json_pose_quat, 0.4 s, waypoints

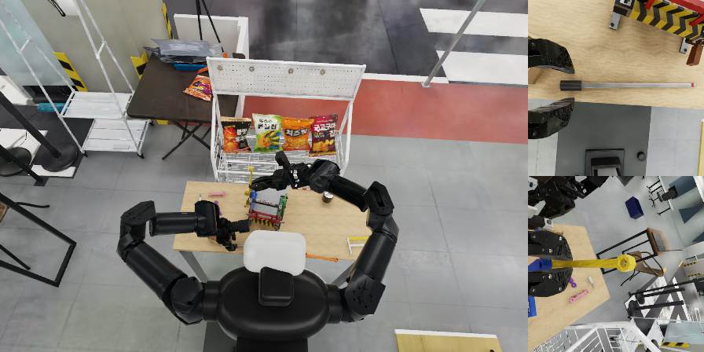R 517 79 265, 4 87 -48, 93 -20 -30, 10. L 322 156 46, 1 -24 -97, -100 -6 0, 40. Camera -125 42 1408, 52 -1 -85, 2 -100 3
{"right": {"position": [0.517, 0.079, 0.265], "rotation": [0.410, -0.715, -0.480, -0.300], "gripper": 0.010}, "left": {"position": [0.322, 0.156, 0.046], "rotation": [0.084, 0.724, -0.679, 0.088], "gripper": 0.040}}

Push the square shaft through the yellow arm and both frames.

{"right": {"position": [0.517, 0.079, 0.264], "gripper": 0.000}, "left": {"position": [0.323, 0.154, 0.014], "rotation": [0.084, 0.723, -0.680, 0.088]}}
